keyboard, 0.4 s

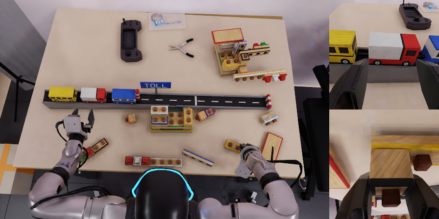R 325 943 185, 19 87 45, -92 0 39, 31. L -298 841 299, 3 26 97, 100 0 -3, 51. Camera 985, 0 94 34, 100 0 0

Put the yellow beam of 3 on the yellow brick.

R> a1 f7 s1 q1 x31
